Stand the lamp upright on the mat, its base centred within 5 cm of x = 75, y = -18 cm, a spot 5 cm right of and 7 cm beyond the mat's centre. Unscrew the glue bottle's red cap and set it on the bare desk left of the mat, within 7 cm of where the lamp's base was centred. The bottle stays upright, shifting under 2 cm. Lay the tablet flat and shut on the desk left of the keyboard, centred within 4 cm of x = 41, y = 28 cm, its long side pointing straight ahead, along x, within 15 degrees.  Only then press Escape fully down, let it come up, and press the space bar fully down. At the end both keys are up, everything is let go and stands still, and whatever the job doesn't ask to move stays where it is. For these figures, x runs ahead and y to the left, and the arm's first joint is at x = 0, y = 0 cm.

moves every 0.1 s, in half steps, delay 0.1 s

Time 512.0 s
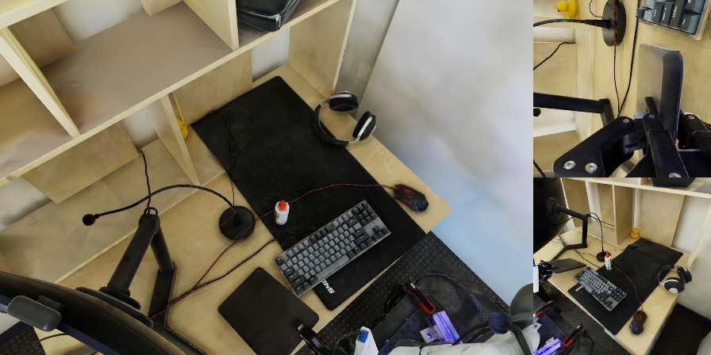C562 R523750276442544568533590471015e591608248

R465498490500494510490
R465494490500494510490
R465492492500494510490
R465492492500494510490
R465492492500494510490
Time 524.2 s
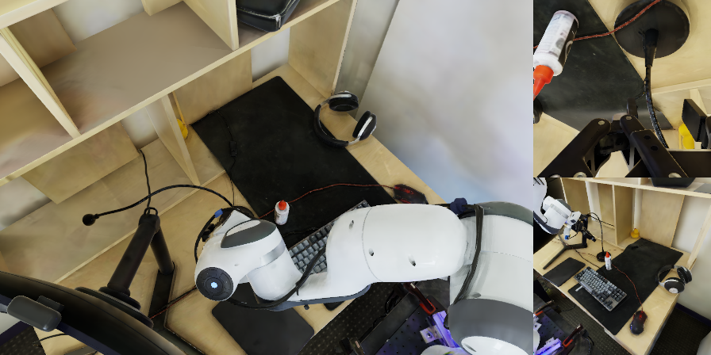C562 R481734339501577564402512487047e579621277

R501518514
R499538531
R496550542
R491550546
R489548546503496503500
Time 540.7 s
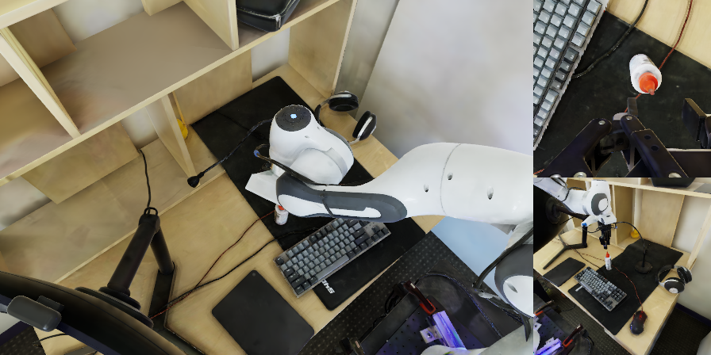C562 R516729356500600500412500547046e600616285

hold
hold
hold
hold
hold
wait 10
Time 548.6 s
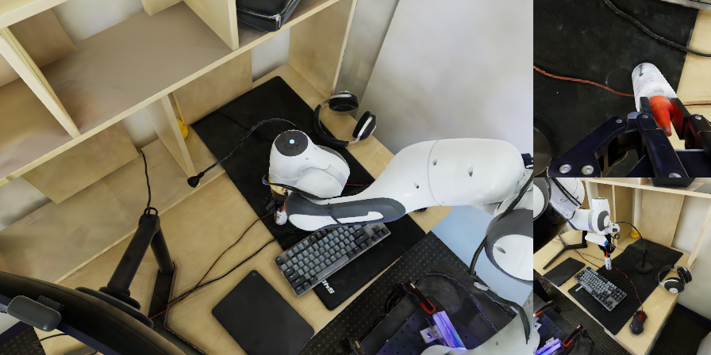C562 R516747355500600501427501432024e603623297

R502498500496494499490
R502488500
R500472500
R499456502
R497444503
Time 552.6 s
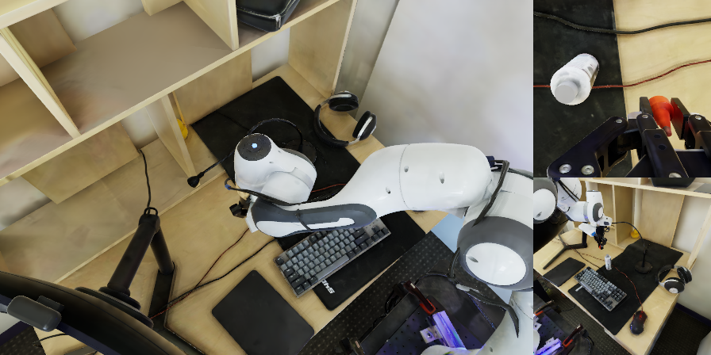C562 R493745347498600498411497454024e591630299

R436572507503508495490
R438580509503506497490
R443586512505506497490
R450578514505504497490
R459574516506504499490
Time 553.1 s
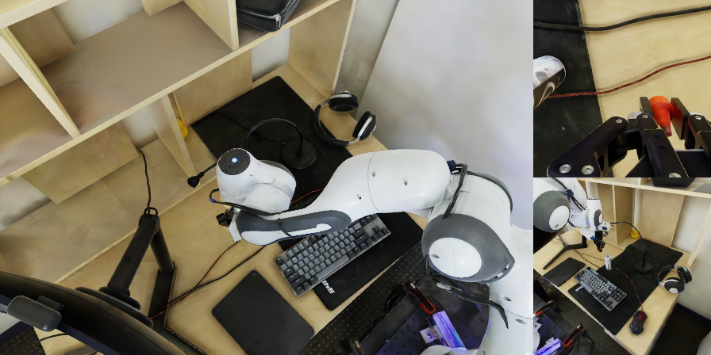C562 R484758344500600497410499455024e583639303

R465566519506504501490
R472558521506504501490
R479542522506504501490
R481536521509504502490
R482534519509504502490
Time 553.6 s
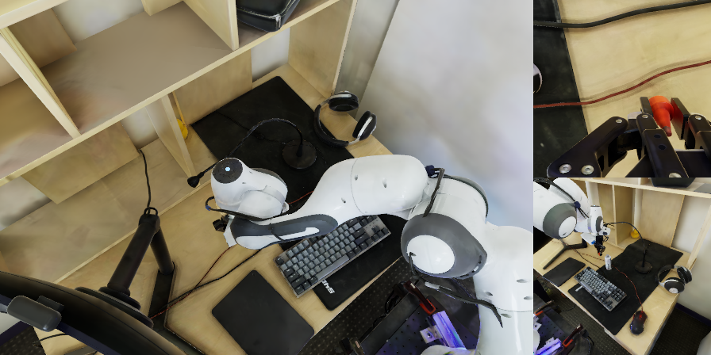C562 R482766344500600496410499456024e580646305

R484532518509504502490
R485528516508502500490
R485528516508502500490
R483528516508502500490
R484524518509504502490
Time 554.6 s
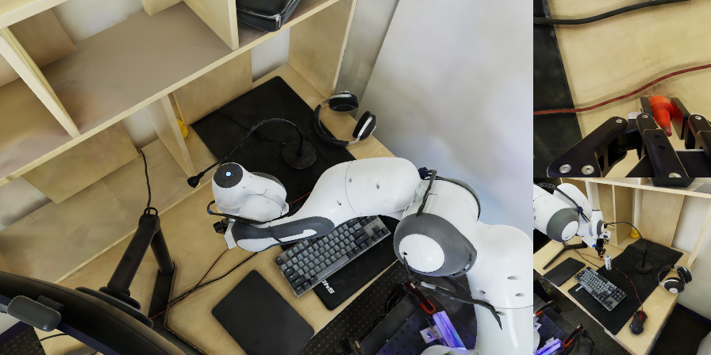C562 R482772344500600497410499456024e578649306

R485514516508502500490
R487514515508502500490
R487512515508502500490
R488512511506502501490
R492508508
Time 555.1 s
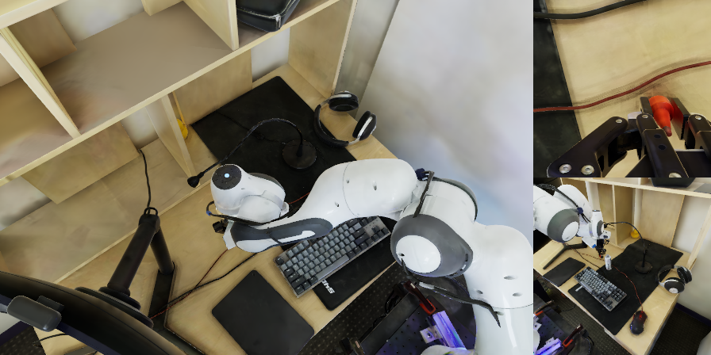C562 R480773346500600499410500456024e577650306

R495504505
R499500504
hold
hold
hold
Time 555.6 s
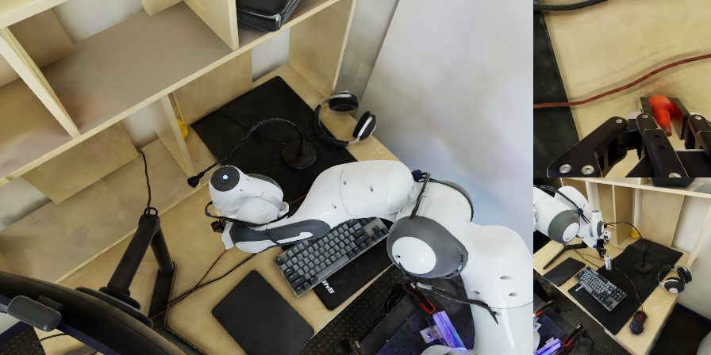C562 R480774347500600500410500457024e576651306

hold
hold
R501500498500500500514
R501500498500500500514
R501500498500500500514
R501500498500500500507
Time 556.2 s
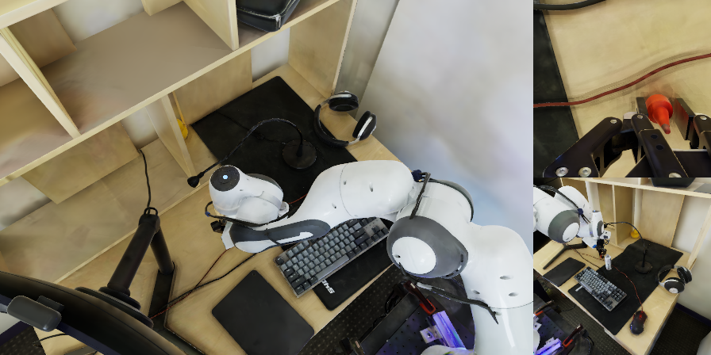C562 R480774347500600500410500457038e576651306

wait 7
R501490498
R502480500
R502454500
R502430500
R514416490
R528412481
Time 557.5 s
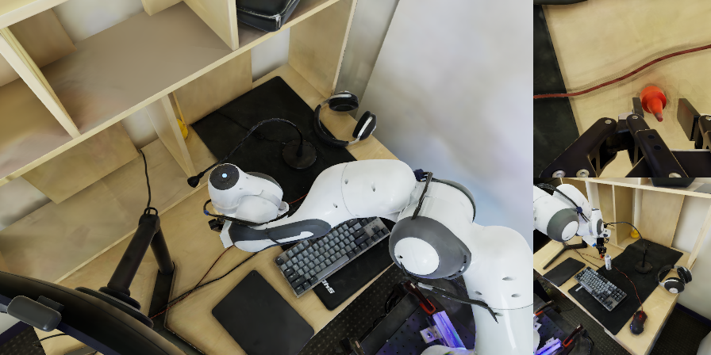C562 R478768348498600502410499457038e578648305

R556428461495496495500
R577444446495494495500
R595464433494492493500
R601476426495492495500
R587484435495494497500
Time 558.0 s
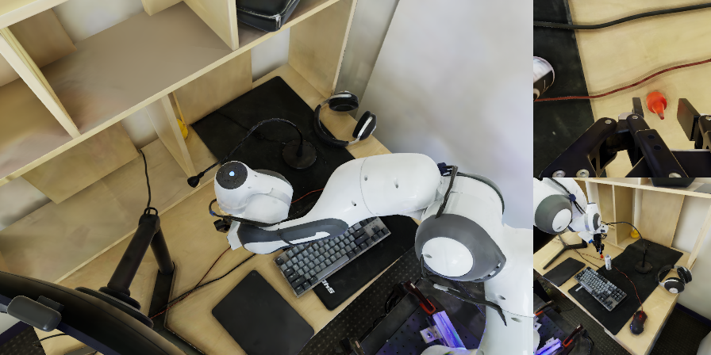C562 R487760341500600502411500454038e584638302

R587486435496492499500
R585484434496492501500
R576484440496492501500
R575482445498492500500
R568482450498492500500
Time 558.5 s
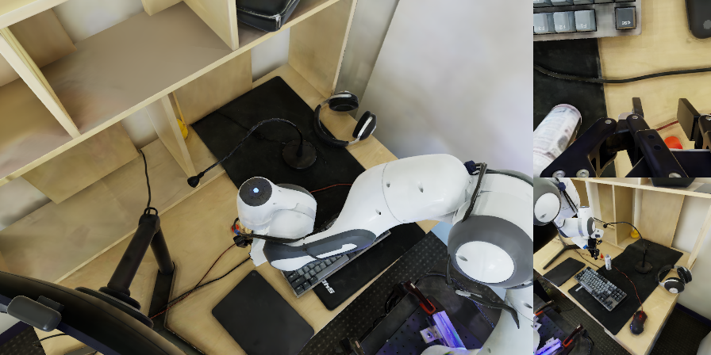C562 R500761331500600501413500451038e592629298

R561482454498492500500
R549482463498494500500
R542482469498494500500
R533482475498494500500
R528482479498494500500
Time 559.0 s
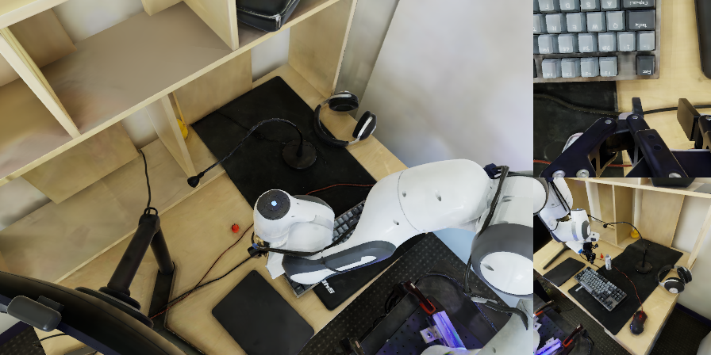C562 R509761325500600501414501449038e596623294

R524482482497494503500
R520482483497494503500
R518482487499494502500
R516484488
R516484488
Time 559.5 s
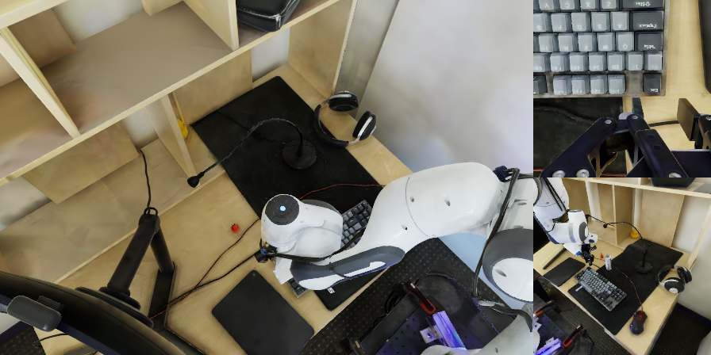C562 R512760322500600501415501448038e598621292

R512484489
R509484494
R503484497
R501484498
R500484498
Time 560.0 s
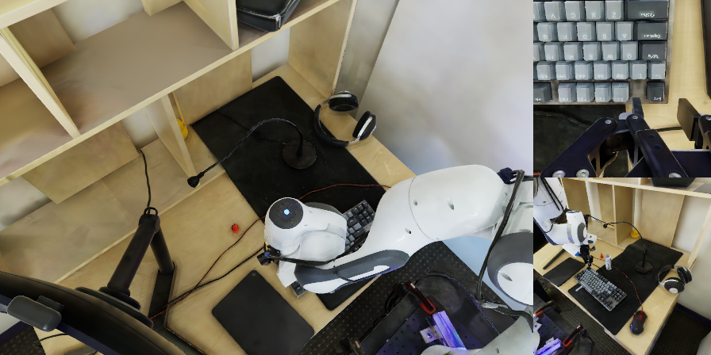C562 R514760321500600501415501447038e599619290

R500486500
R500490500
R502496500
hold
hold
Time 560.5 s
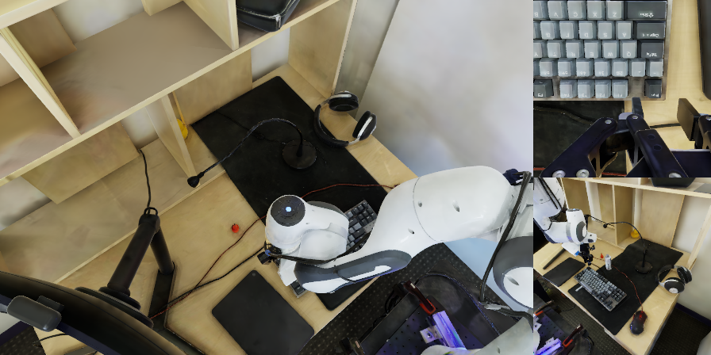C562 R514758321499600501416500446038e599618289

hold
hold
hold
R498506500498500500462
R498512500498500500462
R498522500498500500466
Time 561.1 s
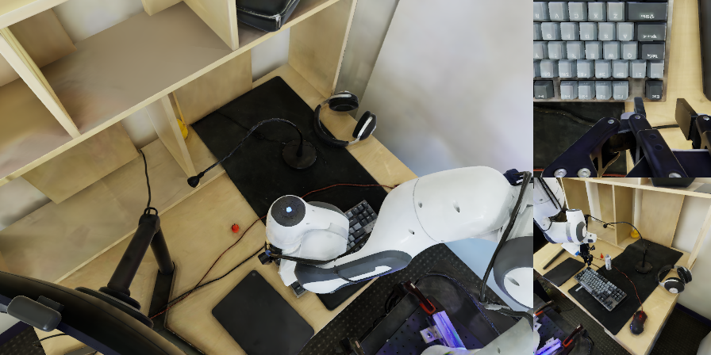C562 R514758321499600501416500446025e599618289

R498530500498500500476
R497534503498500500486
R495536503500500500495
R493534504
R489532505
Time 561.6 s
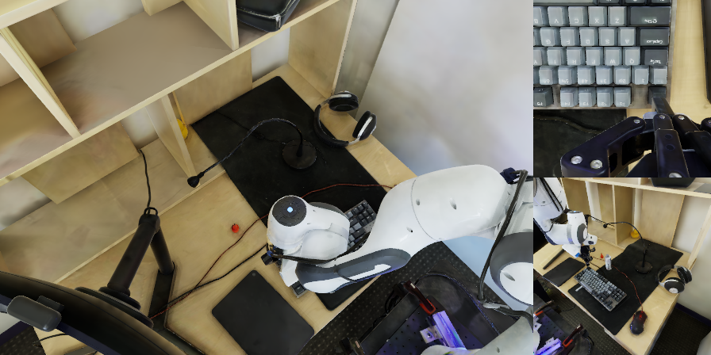C562 R515761320500600499416499446000e599619291

R489528507
R487526507
R488524509
R488524509
R488524509
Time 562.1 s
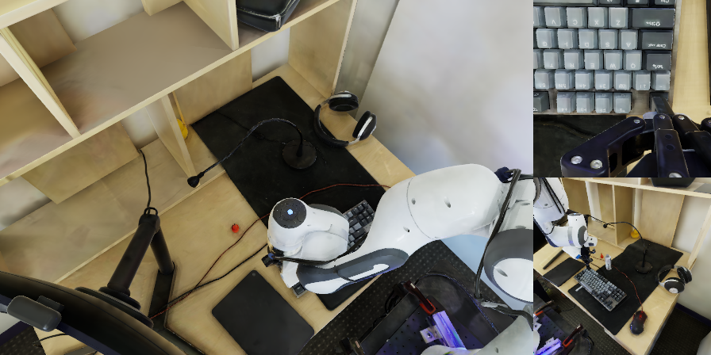C562 R515764320500600499416499445000e598621292

R486524510
R486524510
R486524510
R486522510
R486520510
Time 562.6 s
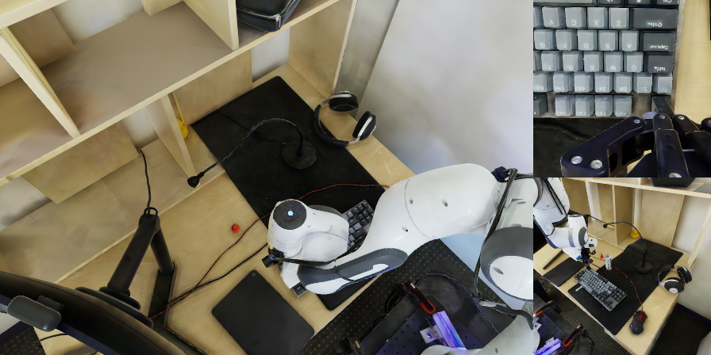C562 R515765320500600499416499445000e598621293

R486518510
R486518510
R485516508
R491516504
R495516503
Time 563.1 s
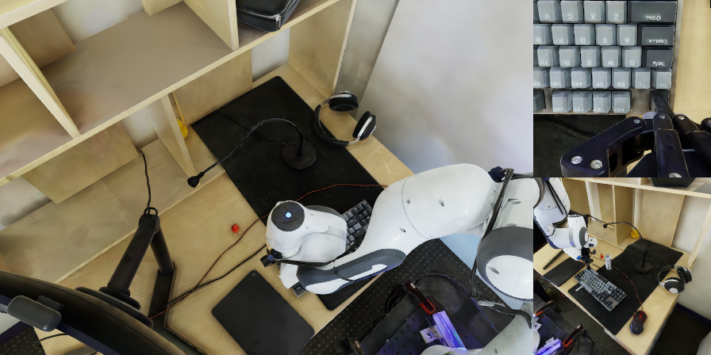C562 R514765321500600501416500446000e597622293

R496516501
R498516500
R500516500
R500516498
R501516498
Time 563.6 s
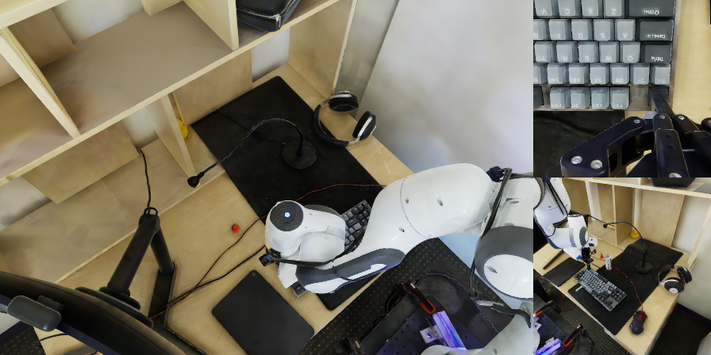C562 R513765321499600501416500446000e597621293

R501516498
R501504498
R501492498
R509474496
R517454494
R547452489
R580454482
R610464477
R623472472503496495500
R609478473
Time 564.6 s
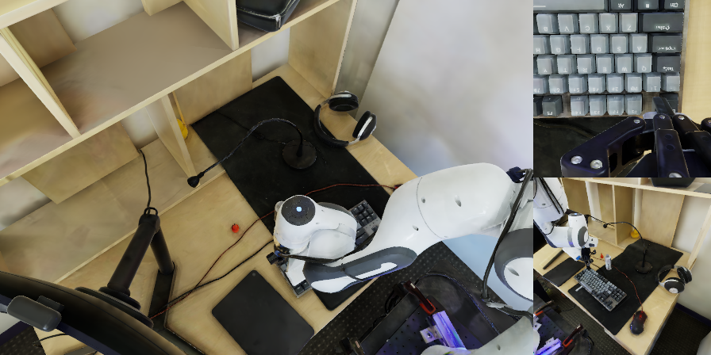C562 R522762320498600498415498447000e602618289

R608482471
R611484473
R601484475
R606488478505498497500
R610490479505498497500
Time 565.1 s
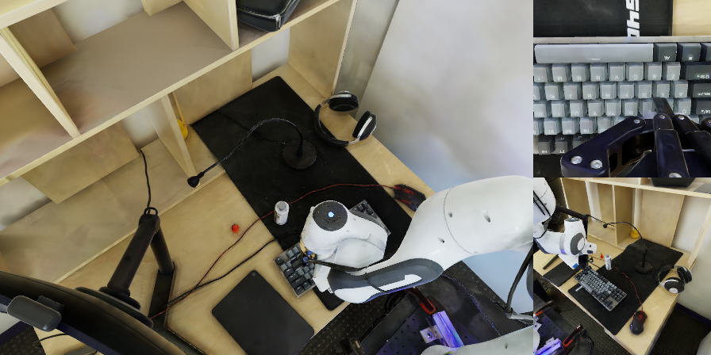C562 R537761316498600498415497447000e608612281

R595490483505498497500
R591496486507498494500
R583500488507498494500
R567500490507498494500
R557506490507496494500
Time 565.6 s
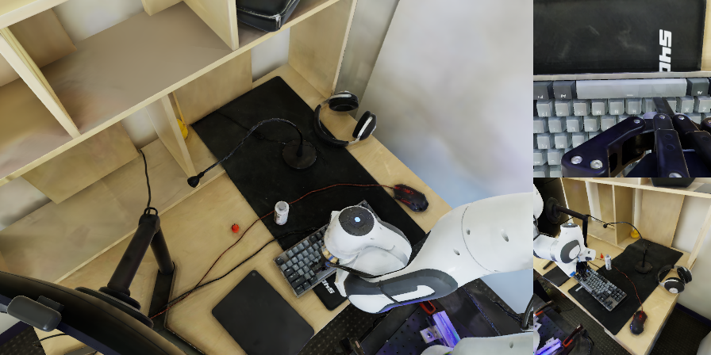C562 R549762313498600497415497448000e610608274

R548510492505496495500
R540514496505496497500
R533518500505498497500
R522518499
R515518494
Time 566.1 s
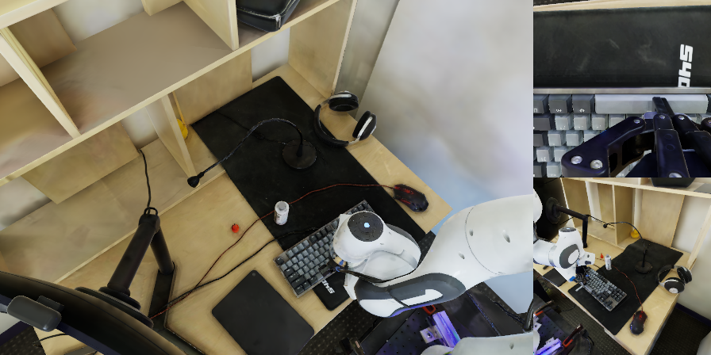C562 R554765313499600500416499446000e610608274

R509514494
R507510496
R506508499
R506506501
R504506501
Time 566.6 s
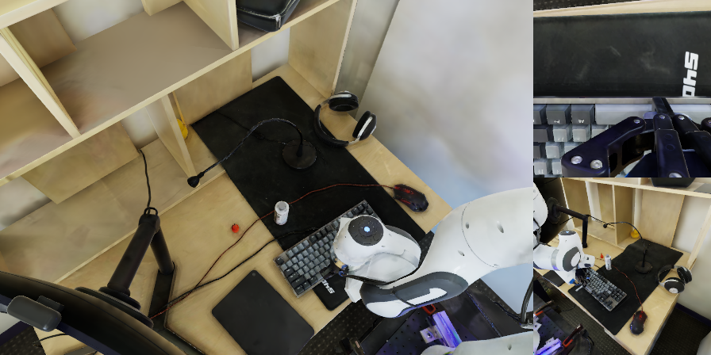C562 R554768312499600500416499446000e610610277

R504506501
R504508501
R504510501
R504510501
R506510501
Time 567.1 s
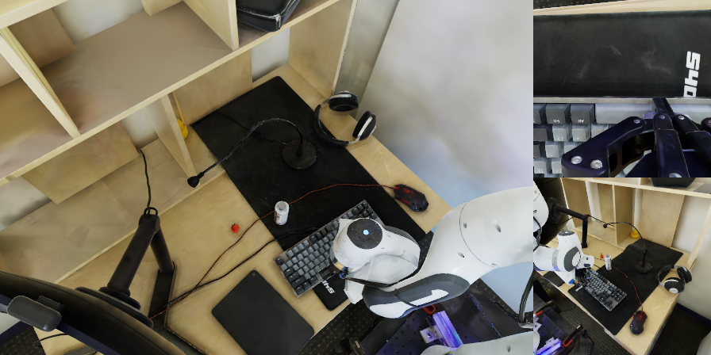C562 R554768313500600502416500446000e609610278

R506510501
R506510501
R506510501
R506510501
R506510501
R506510501
R506492499496502499540
R506476499496502499540
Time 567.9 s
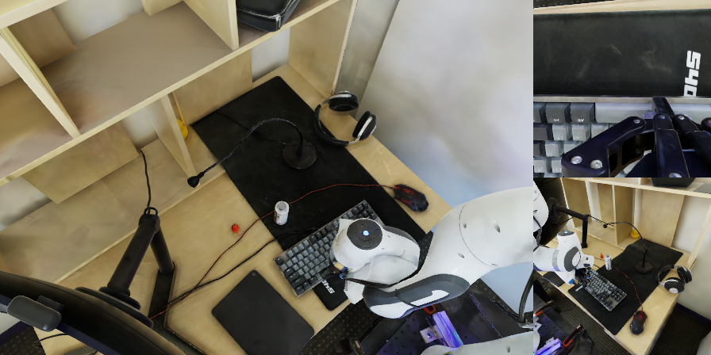C562 R554768313499600502416500446004e609609276

R509442496496502499540
R519414495499498496540
R536392495504496491540e432462239
R553380489507494488540e431472204
R556378484509494487540e445486209
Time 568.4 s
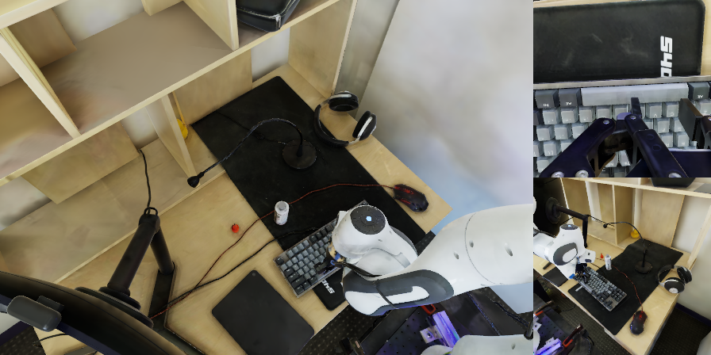C562 R551759313495600495414493449050e608606263

R548378484512494489538e467502230
R538398489512494491529
R537430491510494491520
R538464489505496495511
R534486489
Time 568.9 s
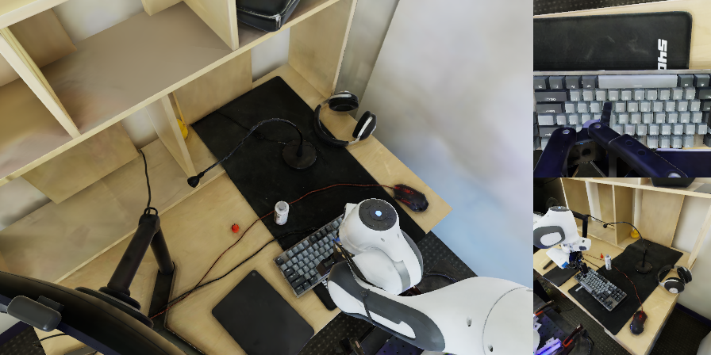C562 R553742312498600501415499447088e603605234

R530496488
R526500487
R521500487
R521500487
R518498489
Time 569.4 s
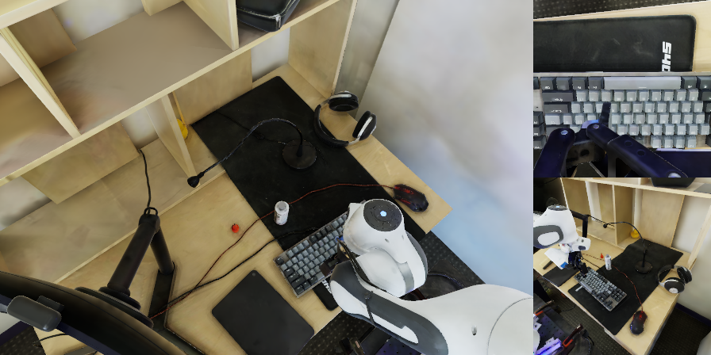C562 R555742311498600500416498446088e603605230

R515496494
R510496498
R504498501
hold
hold
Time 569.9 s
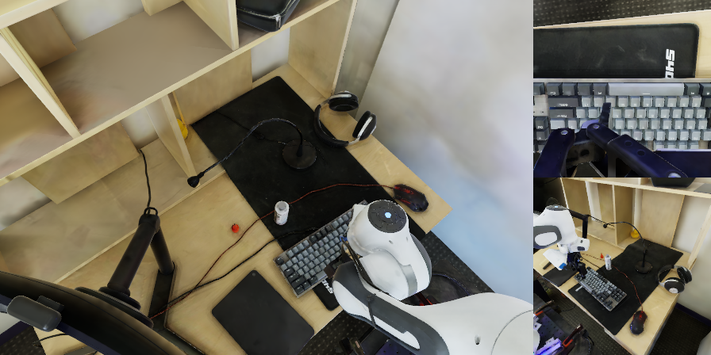C562 R557741311499600500416500446088e603606227

R496502499
R496502499
R496502499
R496502499
R496502499
R496502501
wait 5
R497500503
